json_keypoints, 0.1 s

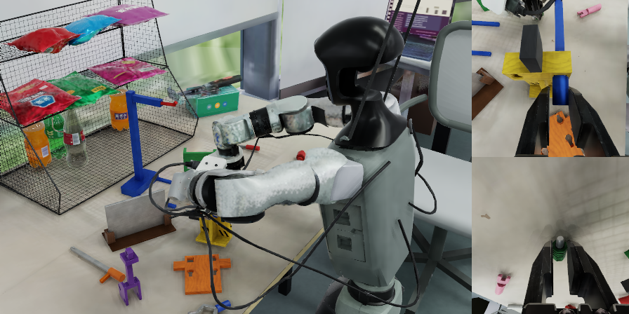R 334 -86 17, -6 -12 -99, 91 -41 0, 16. L 244 116 104, 13 -68 -72, -98 -20 1, 17. Camera -261 819 710, 48 -73 -49, -84 -55 0
{"right": {"points": [341.2, -71.1, 135.7, 318.0, -78.3, 16.9, 350.3, -92.8, 16.7]}, "left": {"points": [228.5, 197.9, 190.3, 226.1, 112.7, 103.8, 262.3, 120.0, 103.5]}}

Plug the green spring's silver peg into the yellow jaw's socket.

{"right": {"points": [342.2, -71.9, 136.6, 327.0, -83.8, 17.7, 345.2, -92.0, 17.9]}, "left": {"points": [228.7, 197.9, 190.4, 234.5, 114.5, 103.7, 254.1, 118.5, 103.5]}}
